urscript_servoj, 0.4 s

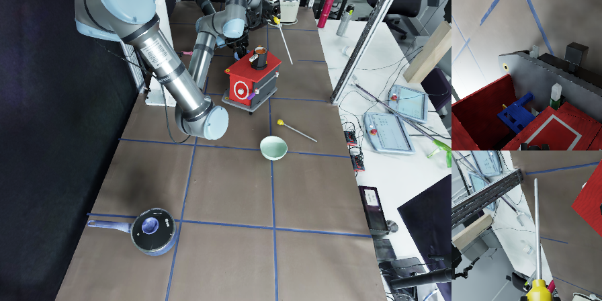R joints 41 -45 117 -76 91 168, 550 -15 482, 64 51 -58, -76 31 -57, 28. L joints -34 -116 -84 -173 -115 110, 430 74 162, 13 -82 -56, 44 55 -71, 16. Camera 404 -1125 1024, -3 57 -82, 100 7 1
servoj([0.7206, -0.7827, 2.0406, -1.3210, 1.5818, 2.9383]) # right
rq_move(172) # right
servoj([-0.5865, -2.0167, -1.4739, -3.0189, -1.9998, 1.9169]) # left
rq_move(208) # left

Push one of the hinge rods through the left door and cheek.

servoj([0.7017, -0.6917, 2.0200, -1.4006, 1.5906, 3.0640]) # right
rq_move(254) # right
rq_move(255) # left
